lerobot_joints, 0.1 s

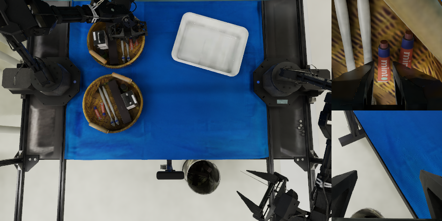R joints 82 25 -11 -52 100 113, -378 -251 204, 41 73 -54, 87 -49 0, 69. L joints 31 14 26 0 51 -67, 181 158 24, -1 0 -100, 14 -99 0, 19. Camera -235 11 958, 12 -1 -99, 0 -100 1
{"right_j1.pos": 82.2, "right_j2.pos": 24.7, "right_j3.pos": -10.9, "right_j4.pos": -52.1, "right_j5.pos": 99.7, "right_j6.pos": 113.2, "right_grip.pos": 99, "left_j1.pos": 31.0, "left_j2.pos": 14.1, "left_j3.pos": 26.0, "left_j4.pos": -0.1, "left_j5.pos": 50.6, "left_j6.pos": -67.0, "left_grip.pos": 27}

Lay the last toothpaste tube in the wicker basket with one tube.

{"right_j1.pos": 82.2, "right_j2.pos": 24.7, "right_j3.pos": -10.9, "right_j4.pos": -52.1, "right_j5.pos": 99.7, "right_j6.pos": 113.2, "right_grip.pos": 100, "left_j1.pos": 31.1, "left_j2.pos": 14.0, "left_j3.pos": 25.9, "left_j4.pos": -0.2, "left_j5.pos": 50.7, "left_j6.pos": -66.5, "left_grip.pos": 39}
